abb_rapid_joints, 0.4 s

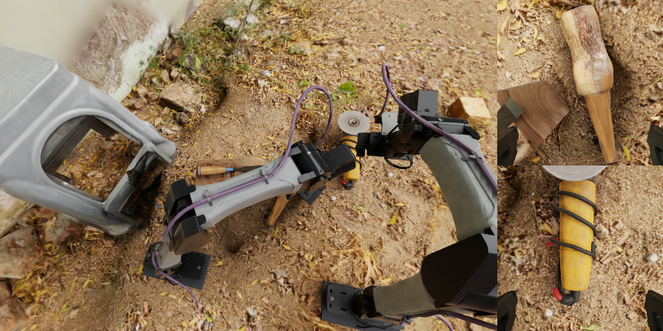R joints 1 105 91 -54 -1 -2, 432 -277 209, 37 2 -93, 6 -100 0, 90. L joints -55 124 117 -74 -19 -21, 301 -52 200, 34 6 -94, -50 -83 -24, 89. Camera 65 -3 781, 40 15 -90, 20 -98 -8
T_ROB_R: MoveAbsJ [1.4,105.3,91.4,-54.3,-1.1,-1.9], vmax, fine, tool0;
T_ROB_R: g_MoveTo 89.6;
T_ROB_L: MoveAbsJ [-55.4,123.8,116.8,-74.4,-18.7,-21.3], vmax, fine, tool0;
T_ROB_L: g_MoveTo 89.3;

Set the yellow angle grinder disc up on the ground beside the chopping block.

T_ROB_R: MoveAbsJ [3.6,119.8,93.2,-39.9,0.4,1.4], vmax, fine, tool0;
T_ROB_L: MoveAbsJ [-58.1,131.7,107.2,-61.5,-24.6,-38.5], vmax, fine, tool0;
